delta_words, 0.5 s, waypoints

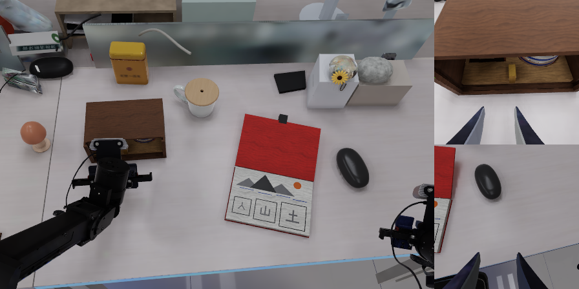R 430 695 233, 10 77 64, 99 0 -15, 39. L -186 813 400, -9 61 79, 100 2 10, 33. Camera 865, 6 86 50, 100 -7 0

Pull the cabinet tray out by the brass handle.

R right 0 tipaway 0 open 1 L right 18 up 3 away 9 tipaway 5 ccw 1 close 1
